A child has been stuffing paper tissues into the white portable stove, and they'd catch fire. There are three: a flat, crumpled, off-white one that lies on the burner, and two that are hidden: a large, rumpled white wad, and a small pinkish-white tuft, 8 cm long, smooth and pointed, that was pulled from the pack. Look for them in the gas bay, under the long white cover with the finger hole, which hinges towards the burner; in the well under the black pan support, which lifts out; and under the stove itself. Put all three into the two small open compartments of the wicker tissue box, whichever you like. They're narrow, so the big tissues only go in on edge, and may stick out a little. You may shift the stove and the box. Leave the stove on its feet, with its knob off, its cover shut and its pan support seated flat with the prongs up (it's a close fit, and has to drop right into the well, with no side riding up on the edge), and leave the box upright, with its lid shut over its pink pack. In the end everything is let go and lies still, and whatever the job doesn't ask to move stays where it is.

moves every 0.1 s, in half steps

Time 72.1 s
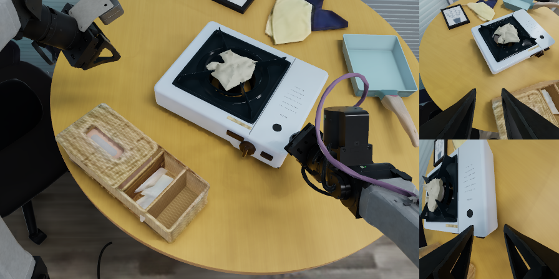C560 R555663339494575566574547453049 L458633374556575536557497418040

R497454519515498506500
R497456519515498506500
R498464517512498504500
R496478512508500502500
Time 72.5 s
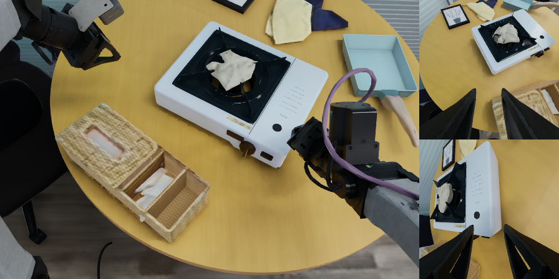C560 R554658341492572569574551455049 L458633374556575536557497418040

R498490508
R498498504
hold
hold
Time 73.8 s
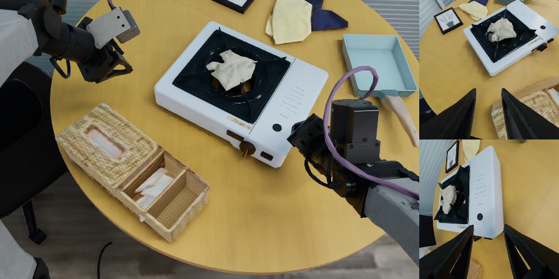C560 R554657342492570571574552457049 L465639372556574538548508413040

R501504498 L545488517557528521500
R501504498 L544490519557526521500
R502504496 L546492520557526521500
R501504498 L547492518557526521500
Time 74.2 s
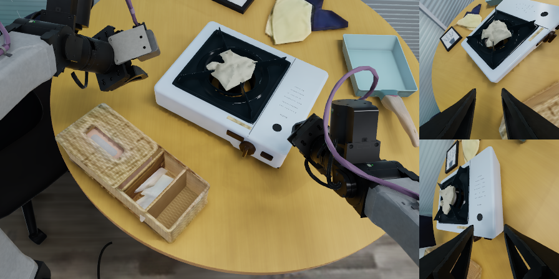C560 R554657342493570571573552456049 L473642372555570545533531411040

R501504498 L547490518560526520500
R501504498 L546486520560526520500
R501504498 L547486518560526520500
R499504497 L549482519560526518500
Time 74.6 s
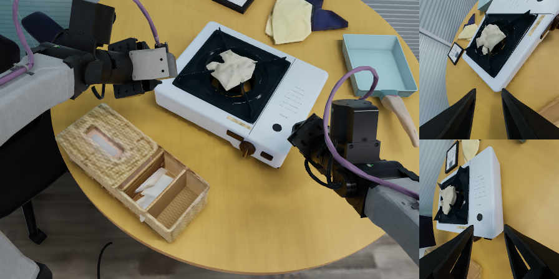C560 R554657342493570571573552456049 L481646373556565551516552416040

R499504497 L548484516559526517500
R499504497 L548482516559526517500
L550482517559526517500
L551486515558526519500
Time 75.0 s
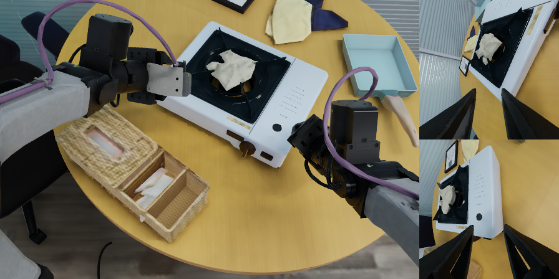C560 R554657342493571571573552456049 L489646373559557557499571429040

L552496514556526518500
L552506514555526520500
L552512514552526521500
L553520519549524519500
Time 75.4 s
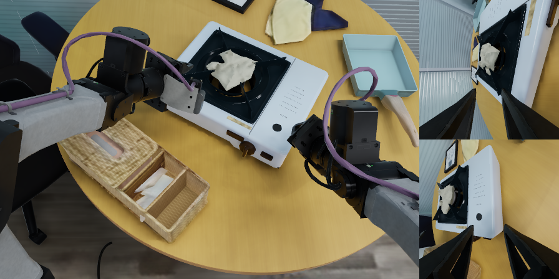C560 R554657342493571570573552456049 L497648373563550559483584448040

L551518522544520514500
L544520523539516511500
L535518523528508508500
L526512523520504504500
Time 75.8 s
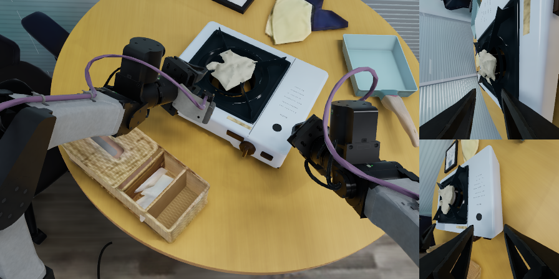C560 R554657342493571570573552456049 L503653375566545560473589462040

L522508523515500501500
L519502524512498499500
L519496524513498498500
L519492524511498497500
